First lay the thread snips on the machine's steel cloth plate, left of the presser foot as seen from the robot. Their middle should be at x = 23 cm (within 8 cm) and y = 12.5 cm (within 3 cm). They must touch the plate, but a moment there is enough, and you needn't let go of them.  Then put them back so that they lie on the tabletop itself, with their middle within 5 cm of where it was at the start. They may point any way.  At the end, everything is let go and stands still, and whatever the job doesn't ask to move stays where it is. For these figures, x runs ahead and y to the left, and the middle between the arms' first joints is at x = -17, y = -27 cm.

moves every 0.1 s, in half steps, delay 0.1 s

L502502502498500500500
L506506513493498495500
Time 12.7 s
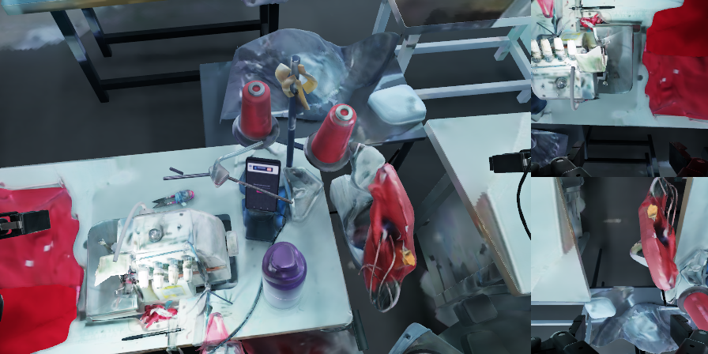C562 R604650335493588547401499487087 L404650308496588548401502487088

L515514526485494490500
L524524546476488483500
L532538565465482475500
L537552586456476468500
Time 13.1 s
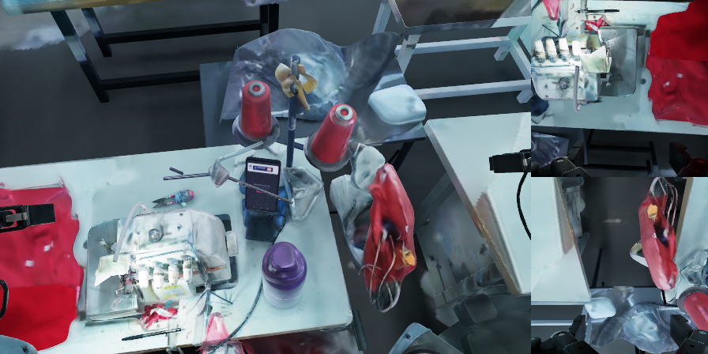C562 R604650335493588547401499487087 L406651310498590543401505485088

L541568604447470461500
L539584620438462453500
L537602636432456449500
L529620647426448446500
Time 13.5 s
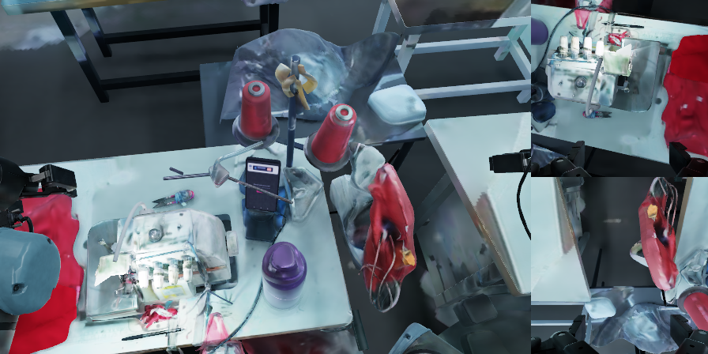C562 R604650335493588547401499487087 L410659322509597524405516472088

L520636656423442443500
L507652660421438441500
L495664661421434441500
L483676657421432441500
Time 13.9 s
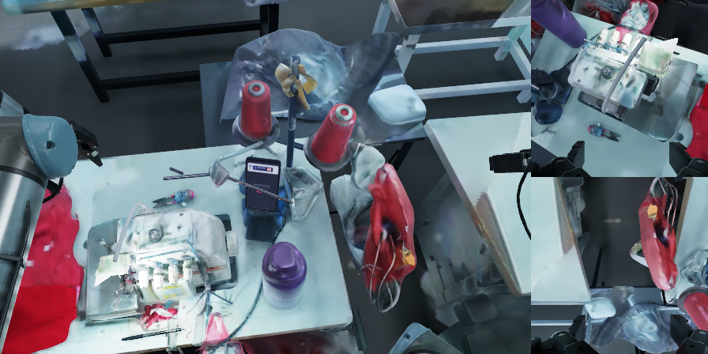C562 R604650335493588547401499487087 L414674340529596497419523446088

L472682650425430444500
L461684640426432448500
L455680625432436451500
L453668609439442458500
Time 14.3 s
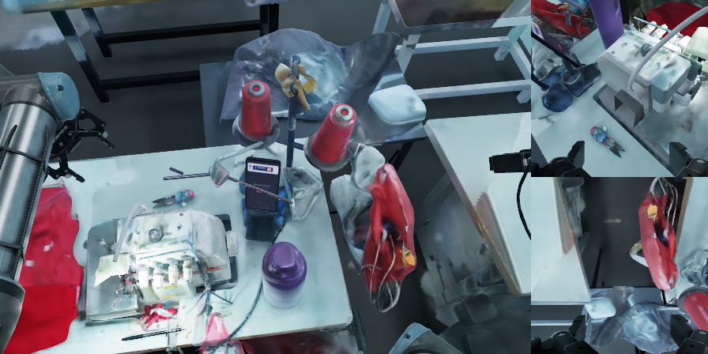C562 R604650335493588547401499487087 L411695358554582480444518419088

L454652591446448463500
L459626569458458470500
L467594550469468478500
L478562531480480485500
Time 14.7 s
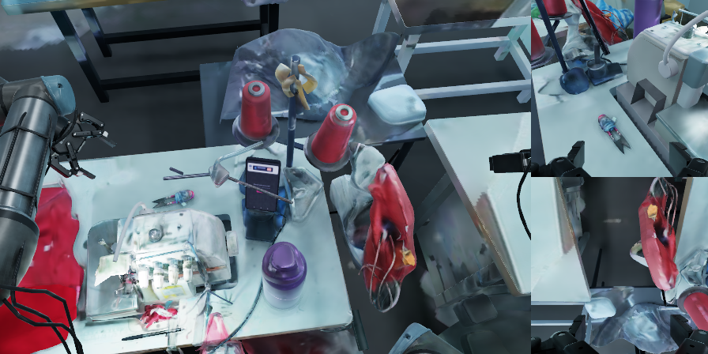C562 R604650335493588547401499487087 L406713370571567477465505407088

L487536519489488492500
L493520509495494495500
L496510503
L498504502
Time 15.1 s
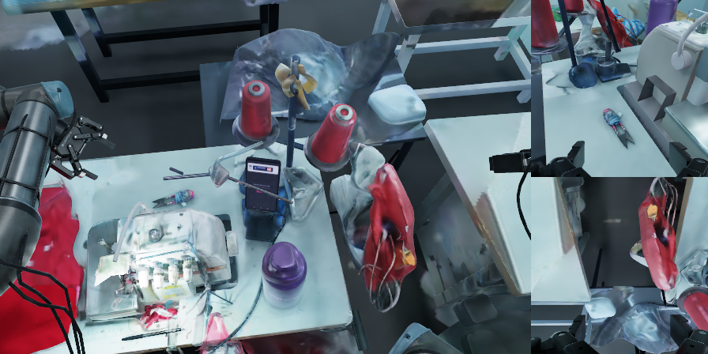C562 R604650335493588547401499487087 L404719373575562477471501404088

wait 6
L514514500
L554552501498502498500
L609602496499506496500
L664648483497510494500
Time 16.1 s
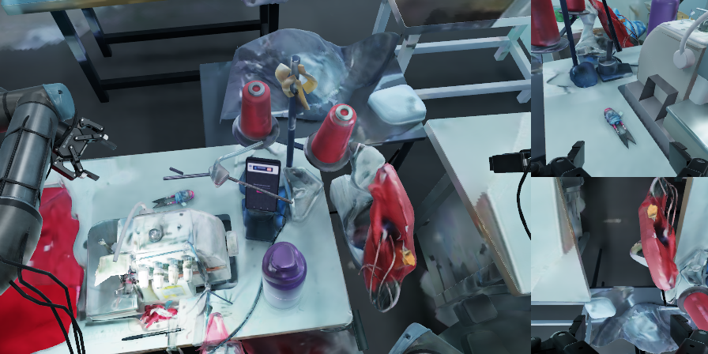C562 R604650335493588547401499487087 L406721373576561478471500404088

L696674463497512494500
L660642465497510494500
L654630452497510494500
L619600455499508496500
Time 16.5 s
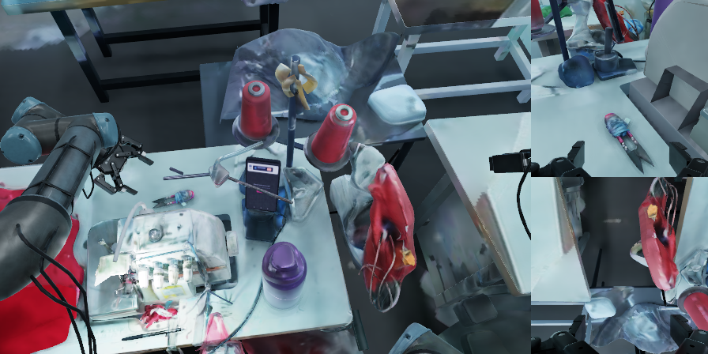C562 R604650335493588547401499487087 L425739371576559474467500405088

L585570465498506498500
L556544475
L530524486
L515512492
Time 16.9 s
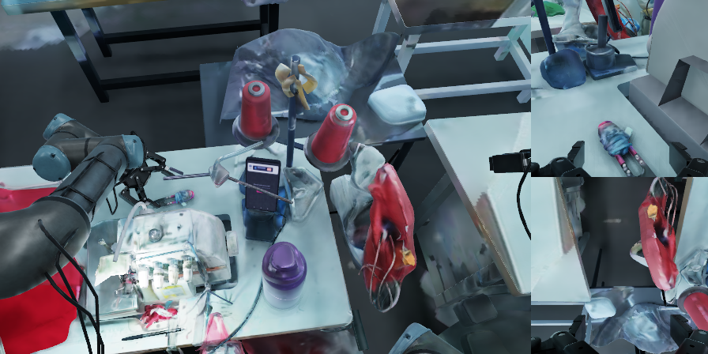C562 R604650335493588547401499487087 L437749366577558471465500406088

L509506495
L504504497
L504502499
hold
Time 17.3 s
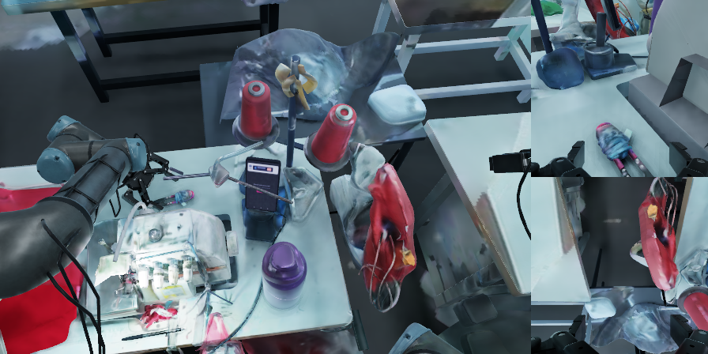C562 R604650335493588547401499487087 L438750366576558471465500406088

hold
hold
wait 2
L500502502500498498477
L500504502500498498477
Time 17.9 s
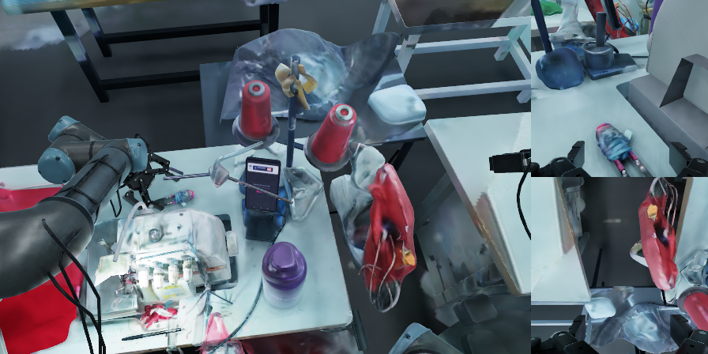C562 R604650335493588547401499487087 L438750365576558471465500406088

L500506502500498498477
L500506500
L500508500500500500490
L500508500
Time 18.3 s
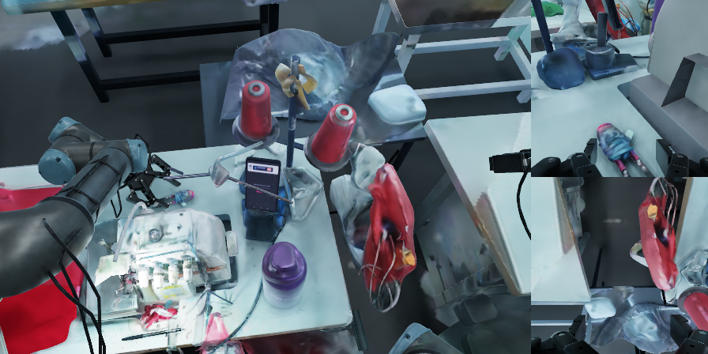C562 R604650335493588547401499487087 L439750366577557471465500406065

L500508500
L500508500
L500508500
L500508500
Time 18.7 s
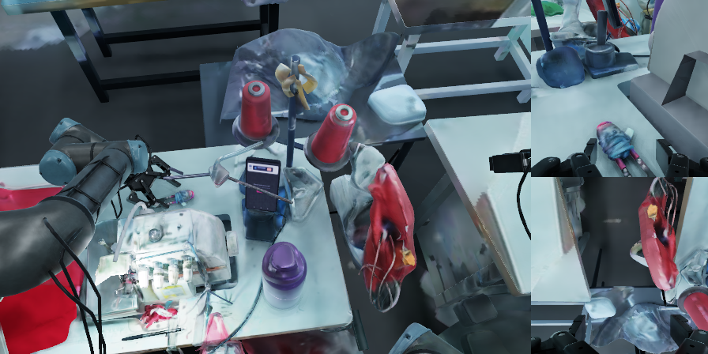C562 R604650335493588547401499487087 L439751366577557471465500406065

L500508500
L500508500
L500508500
L500508500
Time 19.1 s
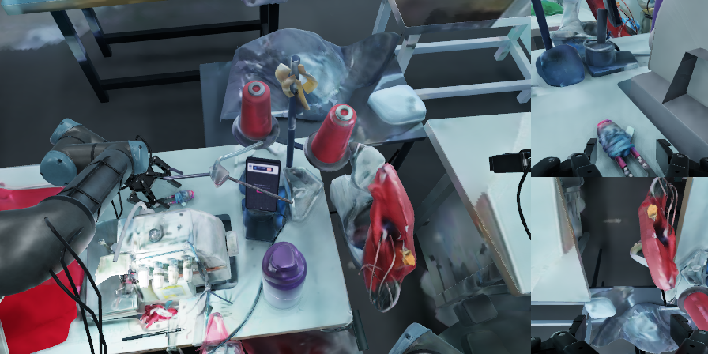C562 R604650335493588547401499487087 L439752366577557471465500406065

L500510500
L500510500
L500508500
L500508498
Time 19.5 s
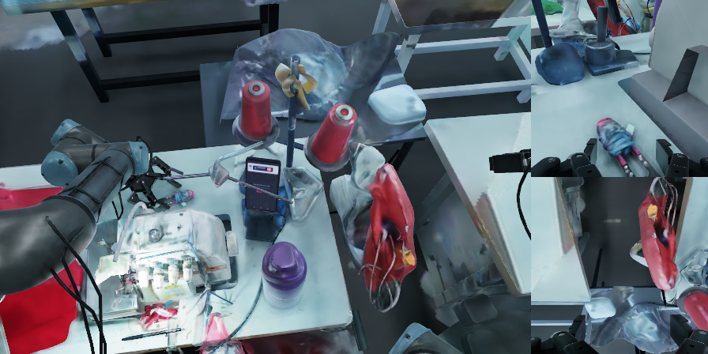C562 R604650335493588547401499487087 L439753366577557471465500406065

L500508498
L500508498
L500510498
L500508500
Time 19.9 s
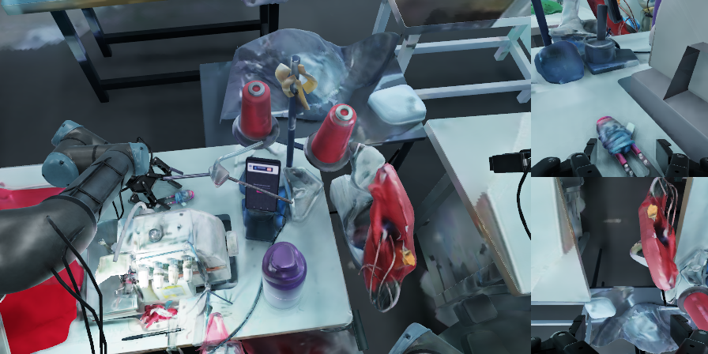C562 R604650335493588547401499487087 L439754366577557471465500406065

L500508500
L500508500
L500508500
L500510500
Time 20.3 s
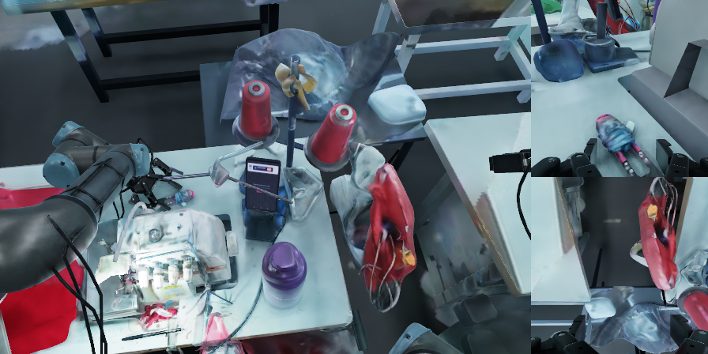C562 R604650335493588547401499487087 L439755366577557471465500406065

L500510500
L500500500
hold
L500498500
L498496500
L498494498
L498492500
L498492500
L498492502
L498494502
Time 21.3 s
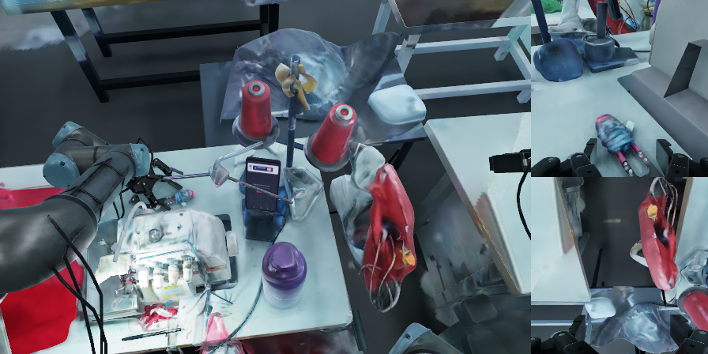C562 R604650335493588547401499487087 L439755366577557471465499406065

L498494502
L498496502
L500496502
hold
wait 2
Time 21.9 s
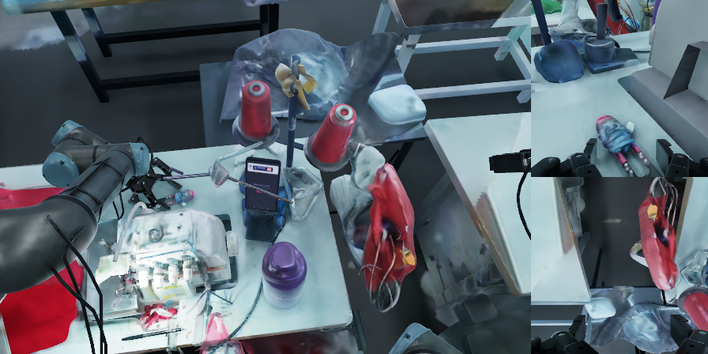C562 R604650335493588547401499487087 L439754366577557471465500406065

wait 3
L500498502
L499496506
L494496517
L488498527
L485500534
L485504538
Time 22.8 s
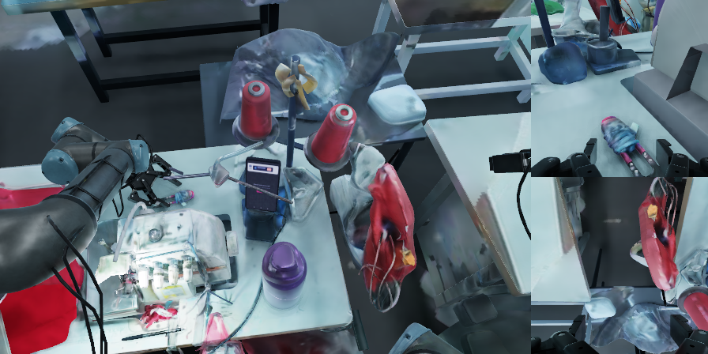C562 R604650335493588547401499487087 L438753368577557471465500406065

L486504543
L488504545
L490504543
L494506529
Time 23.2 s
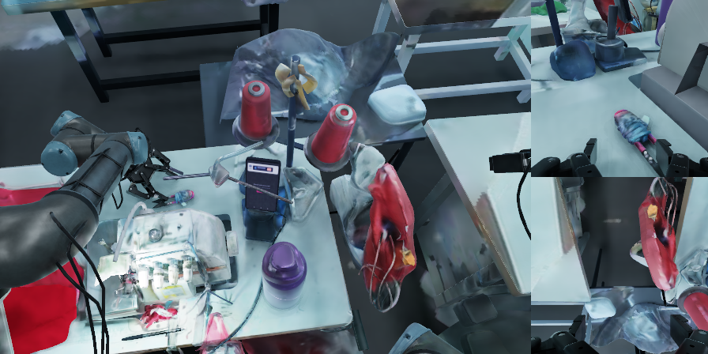C562 R604650335493588547401499487087 L437753373577557471465500406065

L500506516
L506504497
L512504483
L518504474
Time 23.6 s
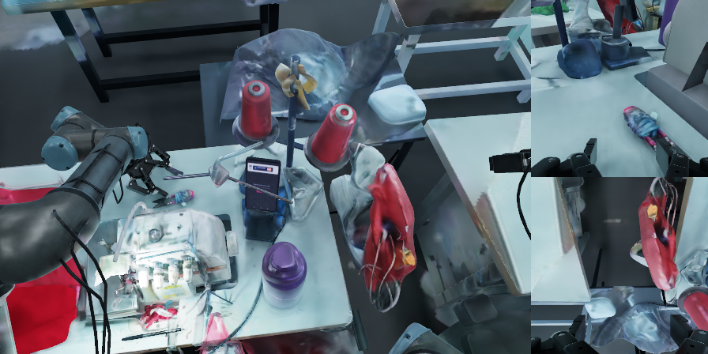C562 R604650335493588547401499487087 L437753376577557471465500406065

L520500470
L515498476
L517498478
L516498482
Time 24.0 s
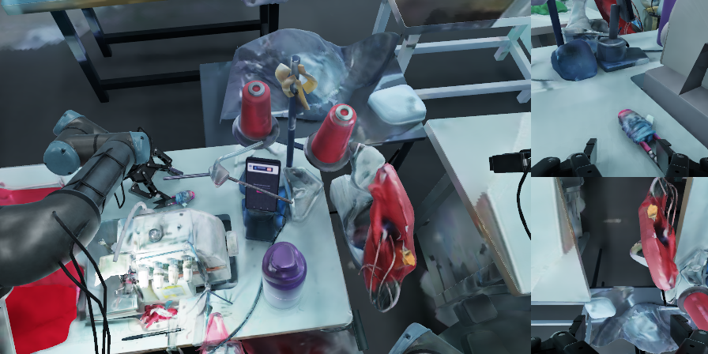C562 R604650335493588547401499487087 L438753373577557471465500406065

L516498482
L518498482
L516498484
L516498484
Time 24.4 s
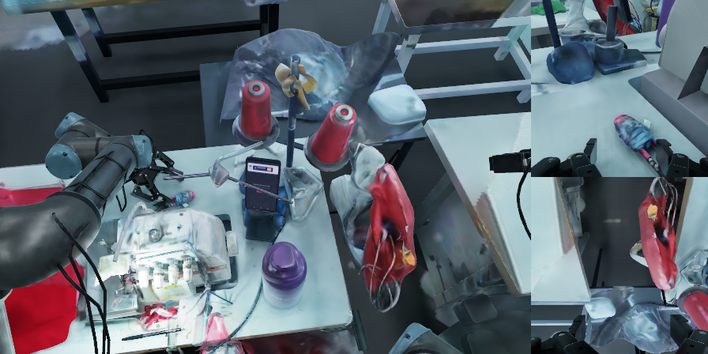C562 R604650335493588547401499487087 L440753371577557471465500406065

L516498486
L511500489
L511500491
L511500491
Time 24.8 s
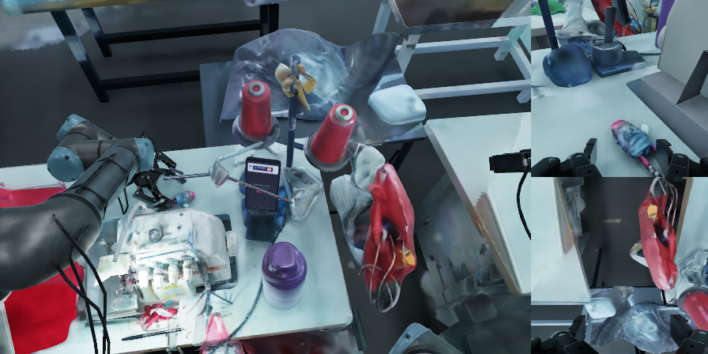C562 R604650335493588547401499487087 L442753369577557471465500406065

L511500493
L511500493
L511500493
L511500493
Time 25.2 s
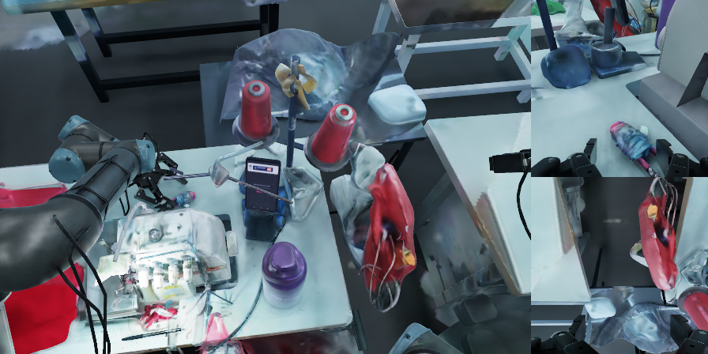C562 R604650335493588547401499487087 L443753369577557471465500406065

L511500495
L511500495
L511500495
L509500495
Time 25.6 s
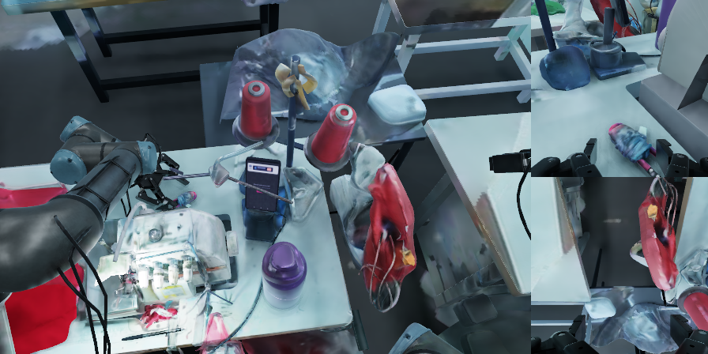C562 R604650335493588547401499487087 L444753368577557471465500406065

L509500495
L509500495
L509500495
L509500495
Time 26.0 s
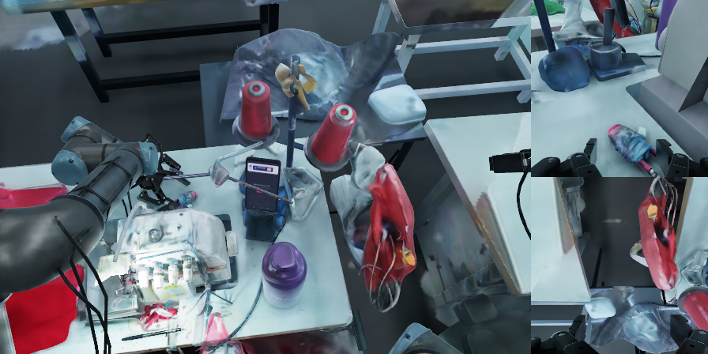C562 R604650335493588547401499487087 L445753368577557471465500406065

L509500495
L507500495
L506502497
L504502497
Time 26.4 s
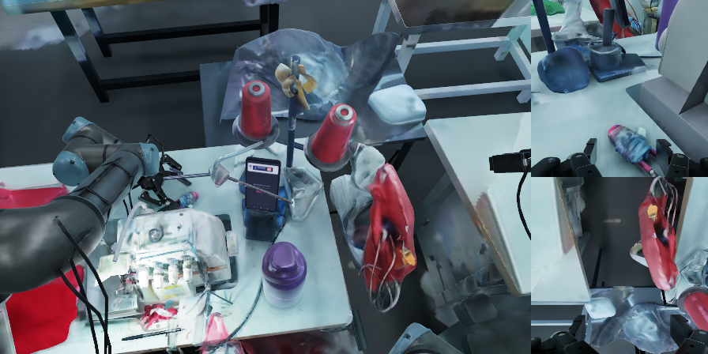C562 R604650335493588547401499487087 L446753367577557471465500406065

L502502498
L502500498
hold
L502494498498504498500
L502488498498508498500
L503488492498508498513
L506492489498506498513
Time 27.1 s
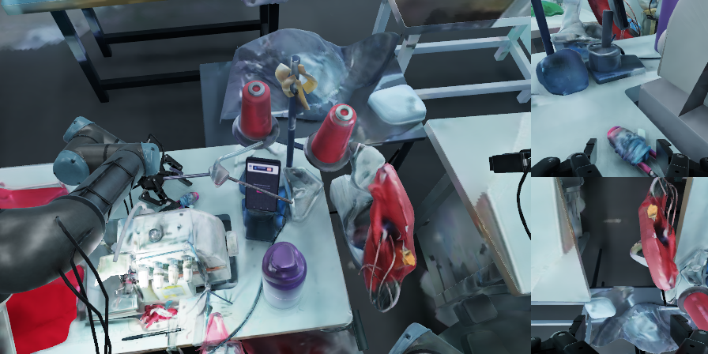C562 R604650335493588547401499487087 L446752367577557470464500407065

L508498485498504498513
L506500487500502498513
L505500491
L503498494
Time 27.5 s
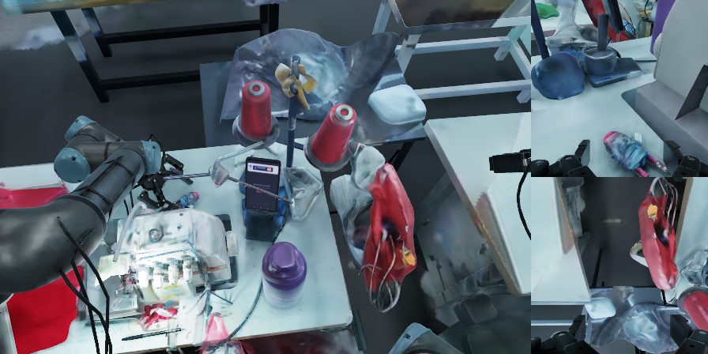C562 R604650335493588547401499487087 L447751365577556468462500408078

hold
hold
hold
hold
